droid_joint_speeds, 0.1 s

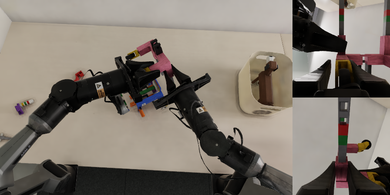R joints 57 65 -46 73 -30 103, 282 -49 364, 87 48 -9, -49 86 -16, 17. L joints -31 73 -56 82 -38 84, 268 -3 391, 41 -91 -8, 85 41 -33, 29. Camera -3 0 878, 37 2 -93, 6 -100 0

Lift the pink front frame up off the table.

[0.00, -0.01, 0.01, -0.02, -0.01, 0.02, 1.00, 0.00, 0.00, 0.00, 0.00, 0.00, 0.00, 0.70]
